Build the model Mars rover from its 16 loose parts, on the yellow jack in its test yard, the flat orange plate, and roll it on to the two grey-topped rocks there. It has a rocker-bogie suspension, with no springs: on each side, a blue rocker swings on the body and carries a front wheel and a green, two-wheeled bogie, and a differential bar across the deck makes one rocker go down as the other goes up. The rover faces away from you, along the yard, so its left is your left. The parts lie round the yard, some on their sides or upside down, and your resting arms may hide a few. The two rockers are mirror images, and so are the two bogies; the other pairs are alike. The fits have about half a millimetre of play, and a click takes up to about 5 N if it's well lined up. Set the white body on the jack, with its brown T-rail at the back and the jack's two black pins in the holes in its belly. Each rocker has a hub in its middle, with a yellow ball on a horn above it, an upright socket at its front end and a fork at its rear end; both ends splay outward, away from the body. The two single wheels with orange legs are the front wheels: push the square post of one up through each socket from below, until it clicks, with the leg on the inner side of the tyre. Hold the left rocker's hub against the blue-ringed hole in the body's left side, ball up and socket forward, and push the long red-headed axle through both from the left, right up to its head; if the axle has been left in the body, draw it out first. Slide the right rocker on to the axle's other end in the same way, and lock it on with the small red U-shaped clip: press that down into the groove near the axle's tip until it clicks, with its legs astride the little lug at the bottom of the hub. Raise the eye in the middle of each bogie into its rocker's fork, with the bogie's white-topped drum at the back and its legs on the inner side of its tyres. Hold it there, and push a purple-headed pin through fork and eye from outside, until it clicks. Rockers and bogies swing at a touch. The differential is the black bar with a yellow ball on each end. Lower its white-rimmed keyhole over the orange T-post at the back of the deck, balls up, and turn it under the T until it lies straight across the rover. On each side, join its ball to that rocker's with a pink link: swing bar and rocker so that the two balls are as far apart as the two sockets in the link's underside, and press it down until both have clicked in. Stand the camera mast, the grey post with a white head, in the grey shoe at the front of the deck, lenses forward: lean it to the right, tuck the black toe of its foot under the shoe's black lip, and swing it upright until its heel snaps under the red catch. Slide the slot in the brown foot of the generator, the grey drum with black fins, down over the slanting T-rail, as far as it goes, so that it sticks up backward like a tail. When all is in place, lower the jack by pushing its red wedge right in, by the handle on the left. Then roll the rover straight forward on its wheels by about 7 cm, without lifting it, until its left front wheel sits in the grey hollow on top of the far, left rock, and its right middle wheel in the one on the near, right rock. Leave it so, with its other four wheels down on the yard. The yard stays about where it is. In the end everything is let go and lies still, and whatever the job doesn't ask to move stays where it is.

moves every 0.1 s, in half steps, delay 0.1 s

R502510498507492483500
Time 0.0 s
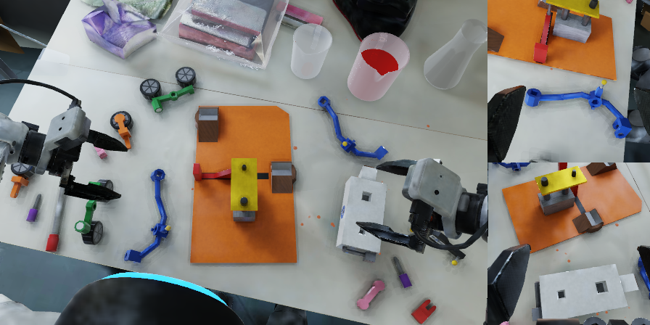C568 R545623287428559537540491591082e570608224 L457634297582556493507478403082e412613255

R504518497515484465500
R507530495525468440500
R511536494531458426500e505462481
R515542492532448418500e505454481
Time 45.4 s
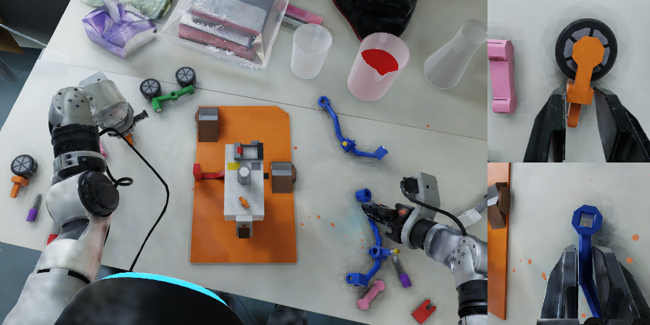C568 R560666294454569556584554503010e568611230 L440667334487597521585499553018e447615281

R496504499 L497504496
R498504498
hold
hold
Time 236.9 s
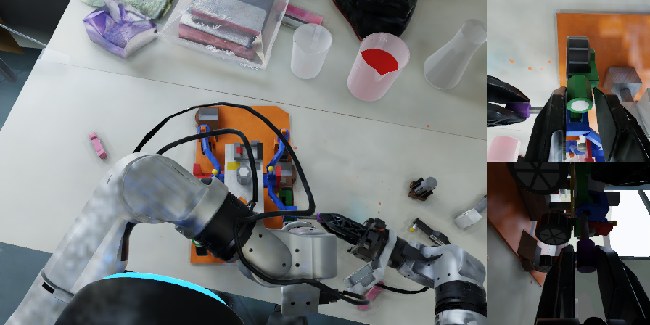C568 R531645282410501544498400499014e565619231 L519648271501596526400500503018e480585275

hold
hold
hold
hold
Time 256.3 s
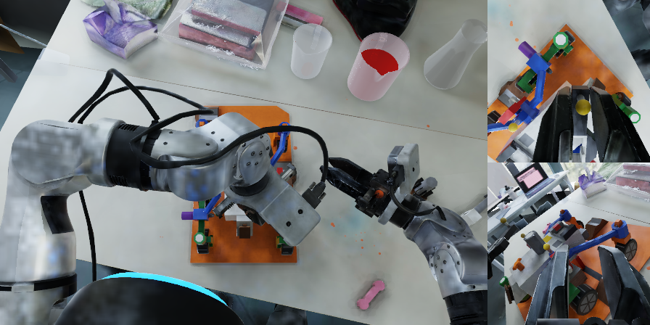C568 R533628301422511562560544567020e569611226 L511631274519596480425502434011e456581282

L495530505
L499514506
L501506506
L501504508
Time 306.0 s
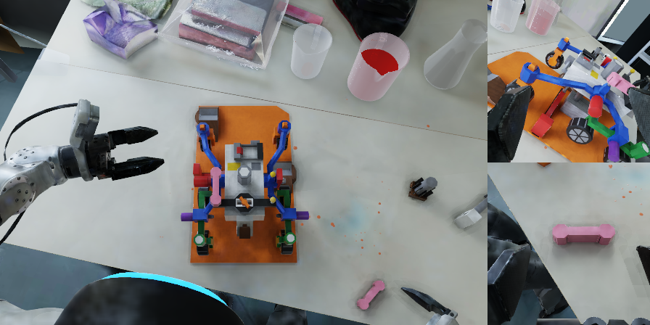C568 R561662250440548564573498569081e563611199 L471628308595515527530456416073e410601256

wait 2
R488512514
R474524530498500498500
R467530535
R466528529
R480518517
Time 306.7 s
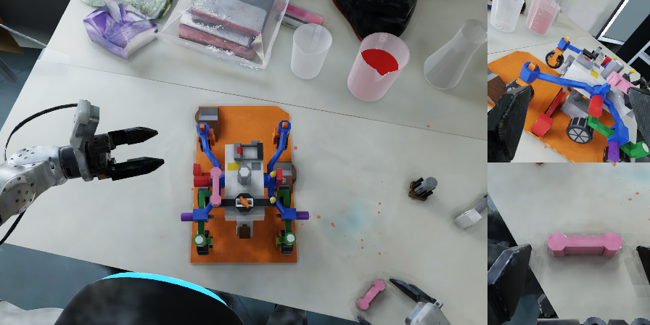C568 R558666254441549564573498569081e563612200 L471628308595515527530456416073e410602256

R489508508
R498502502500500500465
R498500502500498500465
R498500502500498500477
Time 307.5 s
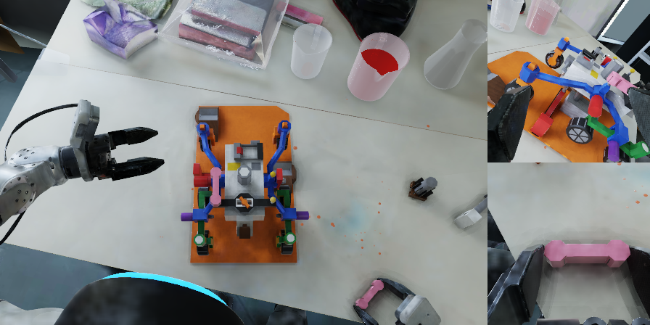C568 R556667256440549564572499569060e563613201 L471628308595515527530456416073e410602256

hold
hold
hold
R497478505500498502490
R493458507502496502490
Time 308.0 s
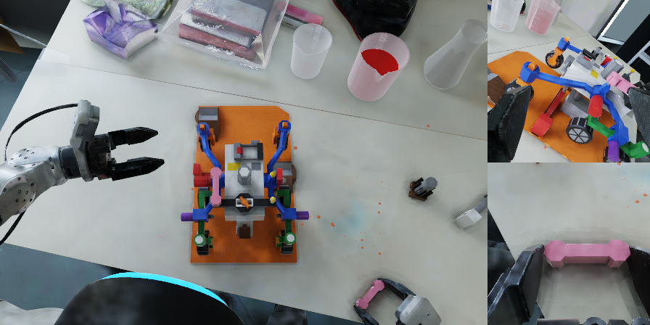C568 R556667256440550563572499569060e563612201 L471628308595515527530456416073e410602256

R471434535508482511490
R451418566515470518490
R431412581514460524490
R423412580510456527490
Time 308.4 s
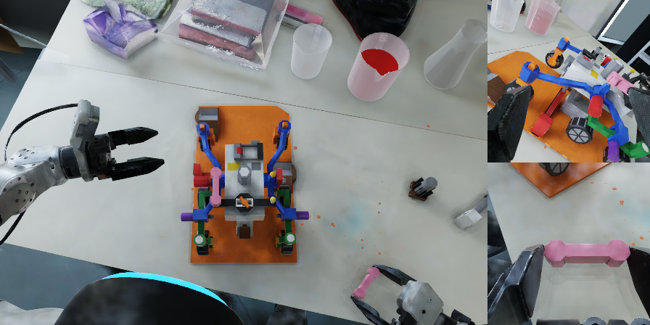C568 R550657262430544556562500578060e566608205 L471628308595515527530456416073e410602256

R417412579504456524490
R416414575497456521490
R417418569490458512490
R417422565485460506490
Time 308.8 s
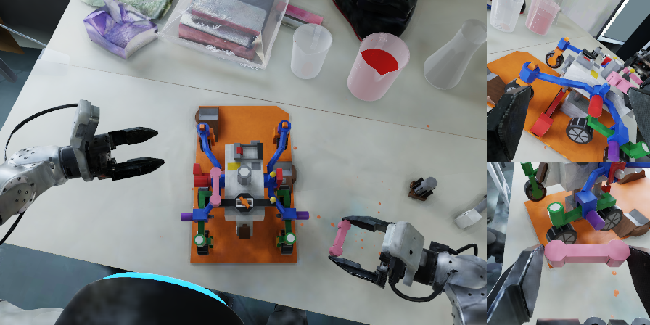C568 R536641277412533536538502592060e569608217 L471628308595515527530456416073e410602256

R423436552481466497490
R432448543482472491490
R444466531483478484490
R449472526485480484490
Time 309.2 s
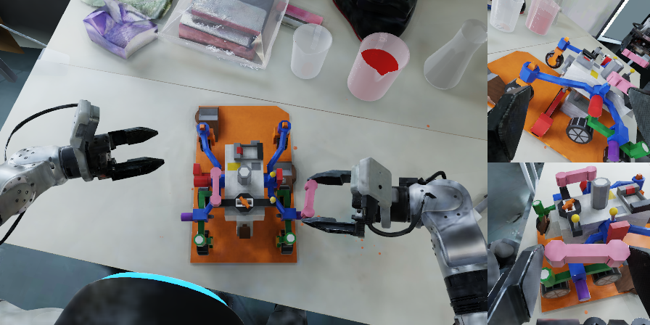C568 R522629288408536514518508598060e569607233 L471628308595515527530456416073e410602256

R453478521489482483490
R455482521492482485490
R462490518494484485490
R464496516494486487490
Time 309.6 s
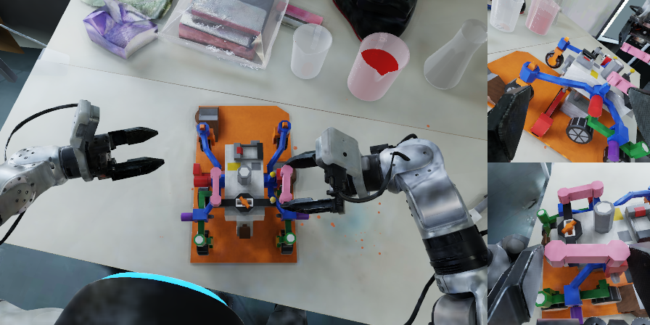C568 R513626291411545500507514599060e566606244 L471628308595515527530456416073e410602256

R477508511499492490490
R487516508501496496490
R495508507e499492504
R495496507506498501490e501488504
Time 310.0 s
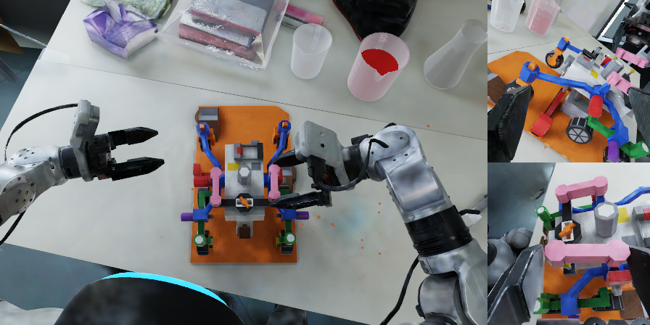C568 R510630292414550494504518598060e563606249 L471628308595515527530456416073e410602256

R495486505507498503490
R495482505507498503490
R495480507507498503490
R495482507507498503490
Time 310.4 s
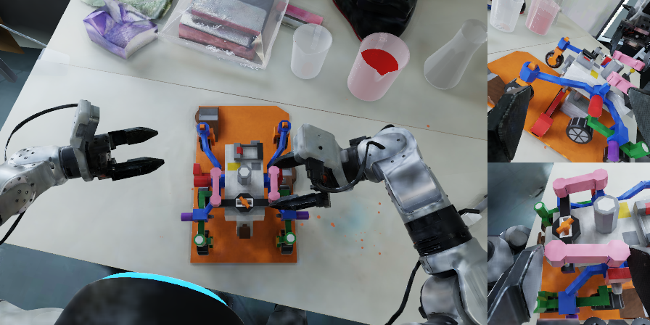C568 R510631292414550494504518598060e563605249 L471628308595515527530456416073e410602256

R497486505
R496490503
R496492503
R498494500
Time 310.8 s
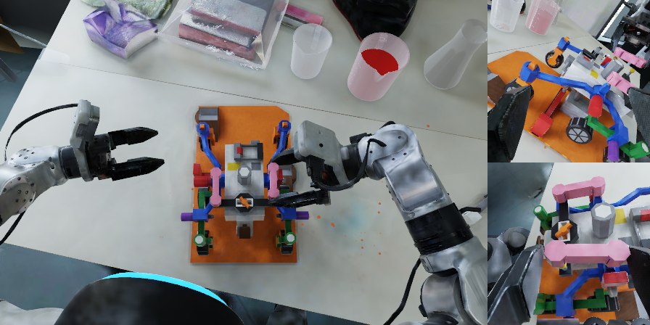C568 R510629293413550495503516599060e563605249 L471628308595515527530456416073e410602256

hold
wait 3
R502502498
R503504493501500504490
R501506494
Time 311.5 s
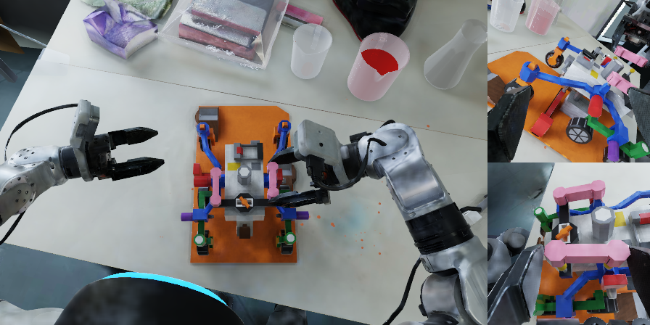C568 R510629293413549495502515599060e563605249 L471628308595515527530456416073e410602256

R502506498
R502510502
R502516502
R502514502
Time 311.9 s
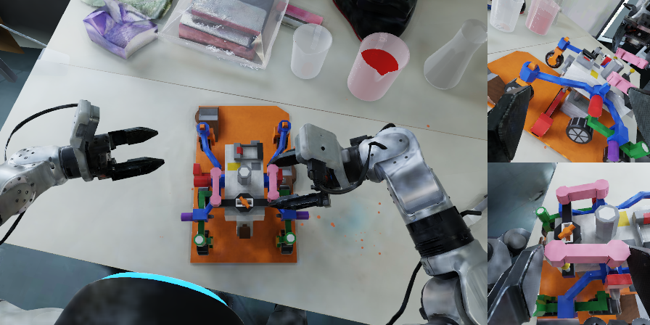C568 R510629292412548495502515599060e563605248 L471628308595515527530456416073e410602256

R502512500e502490500
R503510504e500488502
R501508504
R501506504
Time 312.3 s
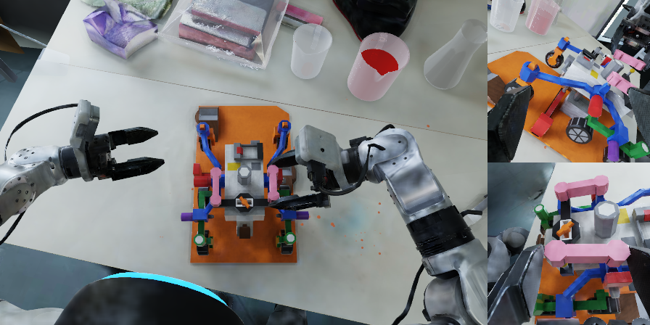C568 R510630293412548495502514599060e564605248 L471628308595515527530456416073e410602256

R500504502
R500508502516500500490
R500512500534500499490
R502516500532500497490
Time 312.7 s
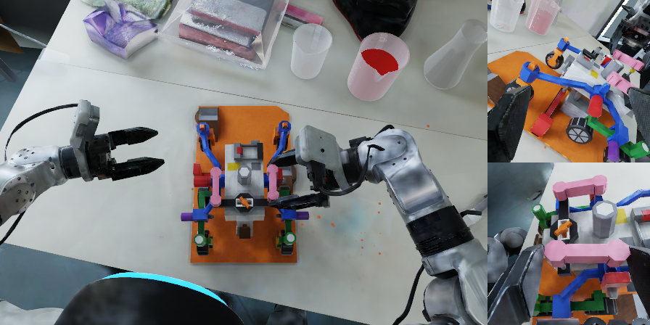C568 R510631293412547497502510599060e564605248 L471628308595515527530456416073e410602256

R502514502517500495490
R504520501503502495490
R506528499497504494490
R507530495493504493490
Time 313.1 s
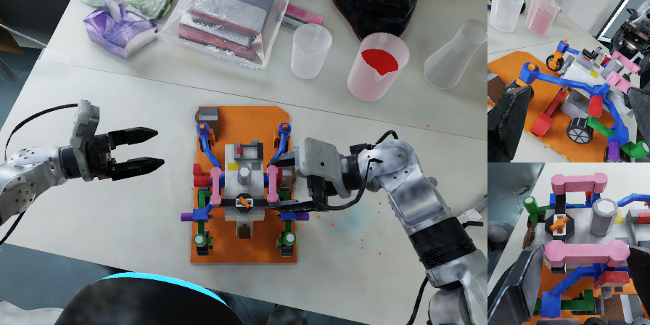C568 R510632293412548502502499600060e565606246 L471628308595515527530456416073e410602256

R507532495493504491490
R507532495493504491490
R506522497495502495490
R504508497498500498490
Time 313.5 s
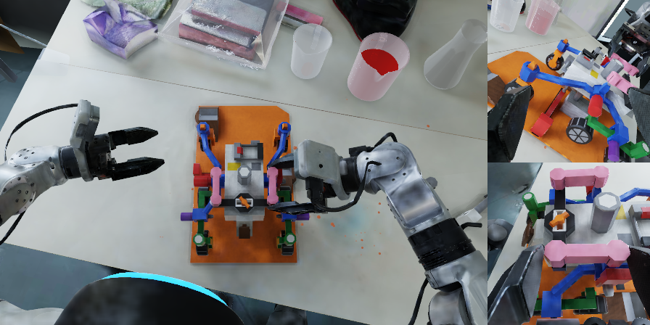C568 R510633293413549502502500600060e565606245 L471628308595515527530456416073e410602256

R500496500500498502490
R500496500
hold
hold
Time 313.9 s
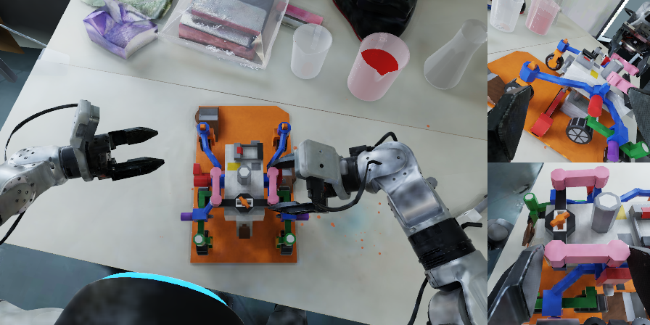C568 R510633293413549502502500600060e565606245 L471628308595515527530456416073e410602256

hold
hold
R500502502500502500514
R500502502500502500514
R500502500500500500510
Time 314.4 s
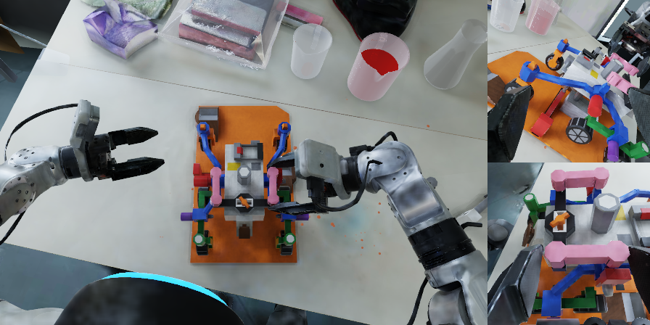C568 R510633293413548502502499600067e565606245 L471628308595515527530456416073e410602256

hold
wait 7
R522490501504500497500
R544480499506498497500
R582492494530492483500
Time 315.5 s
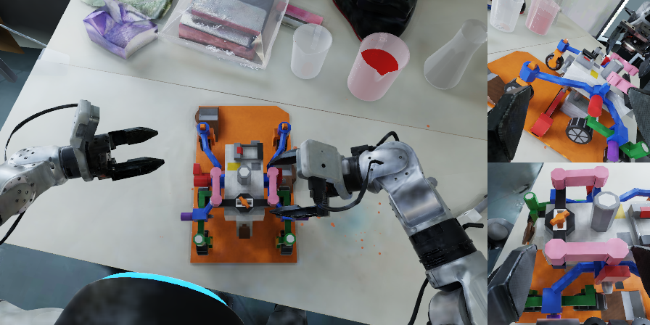C568 R512633293413549502502499600072e565606244 L471628308595515527530456416073e410602256

R608508490551486474500
R629526481570476455469
R634532480577468446469
R642538477573462432481
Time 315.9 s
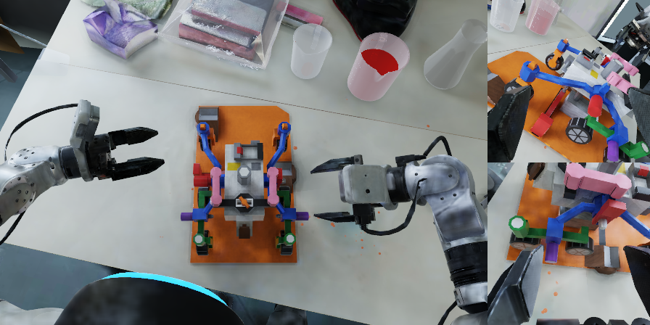C568 R530635290422562510491472595053e568604238 L471628308595515527530456416073e410602256

R642540477566460425500
R646542476550466418500
R648544476538474415500
R651546481523488414500
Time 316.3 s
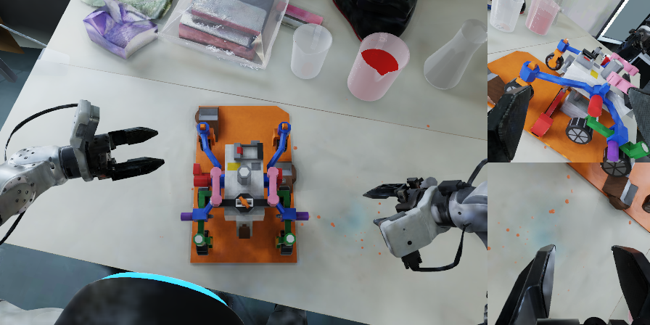C568 R554643286451584524454452574042e569602233 L471628308595515527530456416073e410602256

R651546485515500413500
R655544493511514409500
R654540501512520407500
R641530511515526413500
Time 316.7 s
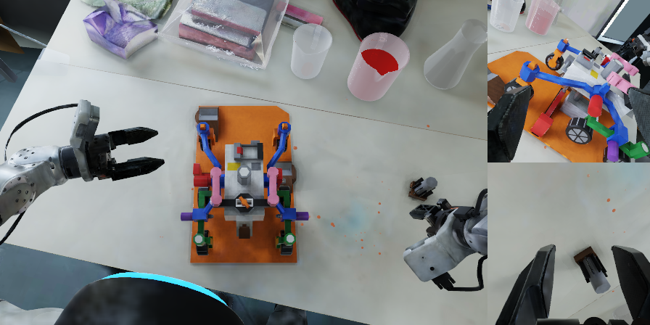C568 R578655282496595530435475572042e570602228 L471628308595515527530456416073e410602256

R626520515518528418500
R597510516519524436500
R572508509517518449500
R547502501509510468500
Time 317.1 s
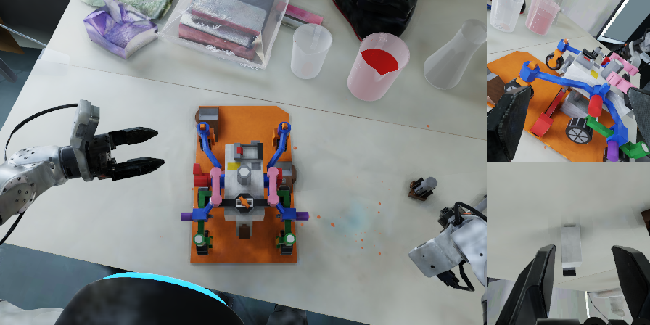C568 R597661284539585535439495579042e570605224 L471628308595515527530456416073e410602256

R524498498504506483500
R512494498501502492500
R508498497
R506498497
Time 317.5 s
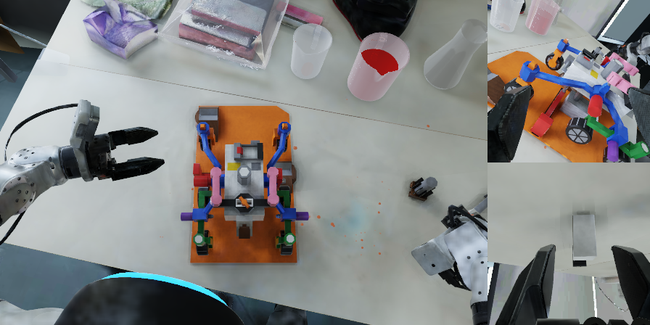C568 R601661284548580536442498581042e570607224 L471628308595515527530456416073e410602256

R505498495
R505498495
R504498499
R504498499
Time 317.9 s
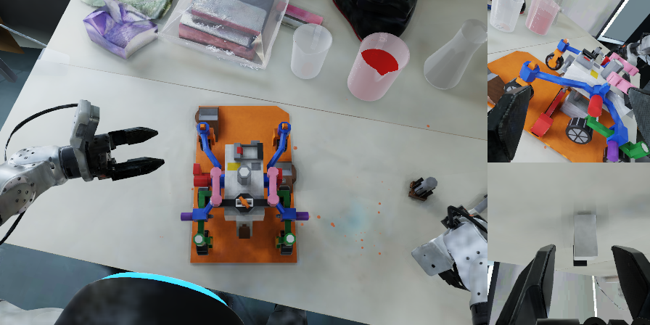C568 R601662284549579536442499581042e570607224 L471628308595515527530456416073e410602256

R504498499
hold
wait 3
R510514511
R522530523498500498500
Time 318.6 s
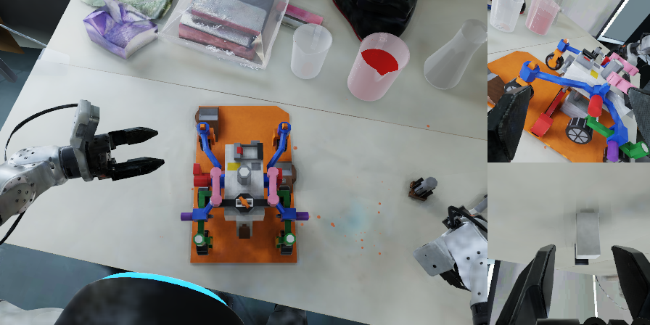C568 R602661284549579536442499581042e569608225 L471628308595515527530456416073e410602256

R526544522
R526550508494500499500
R516536498
R507520495
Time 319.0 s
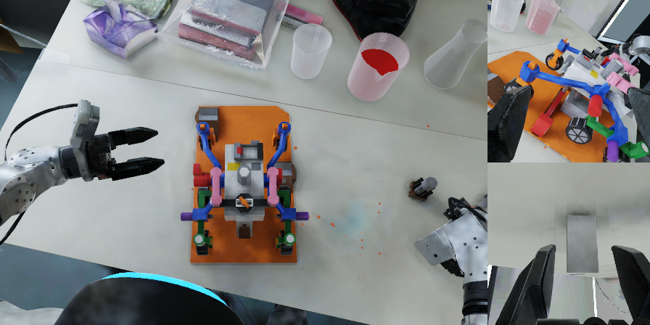C568 R606666289550578536442499582042e568611230 L471628308595515527530456416073e410602256

R498510498498498500466
R494508501498498502466
R492508501498498502479
R492508501498498502488
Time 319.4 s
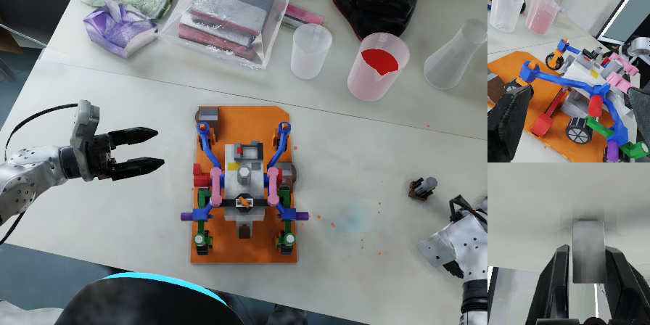C568 R607667288551578536442501582020e568612231 L471628308595515527530456416073e410602256

R492506501498498502488
R494506501498498502488
R494506501
R494506501
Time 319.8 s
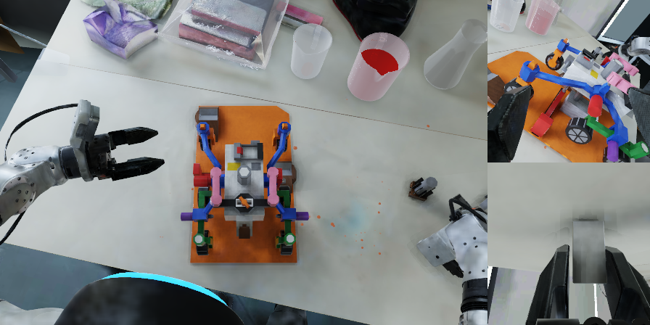C568 R607667288551578536442501581020e568612231 L471628308595515527530456416073e410602256

R496506501
R496506499
R496504499
R496504499
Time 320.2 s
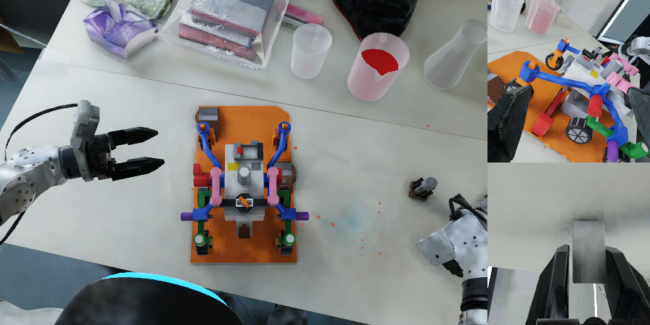C568 R607667289551578536442501581020e568611231 L471628308595515527530456416073e410602256

R496504499
R498504498
R498504498
R491478497497496505490
R485452496493494509490
R461436486488484526490
R448426478483478537490
R425428473483472547490
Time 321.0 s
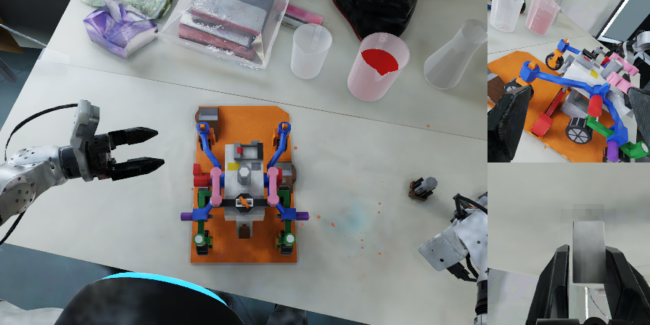C568 R602662286540586533436501577020e569607230 L471628308595515527530456416073e410602256

R411438471481472551490
R411442471485476551490
R411444475489480550490
R412448483493486550490
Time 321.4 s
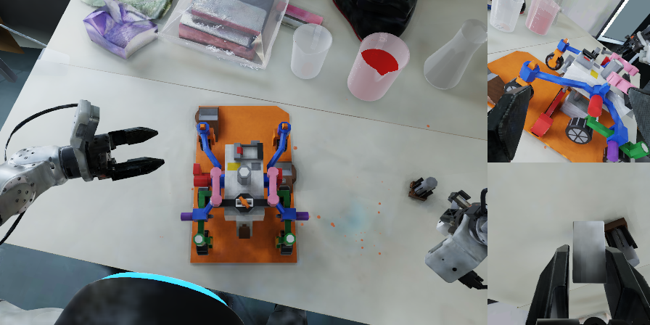C568 R585652282507596527425487564020e570598231 L471628308595515527530456416073e410602256

R410448495497488549490
R412450507501492548490
R411454515501496548490
R409454524502500554490
